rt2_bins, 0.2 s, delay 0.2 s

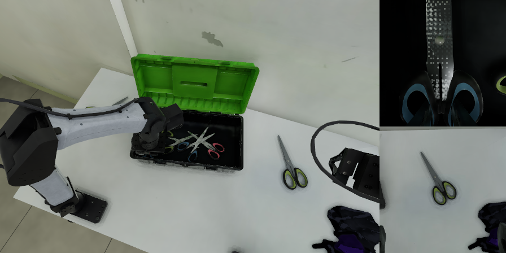R 270 -358 316, 47 -1 -88, -1 -100 0, 98. L 231 146 44, -14 15 -98, 31 -93 -19, 18. Camera 78 -60 718, 40 13 -91, 32 -95 0

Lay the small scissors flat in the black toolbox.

0 128 128 128 128 128 128 0 128 128 128 128 128 128 255
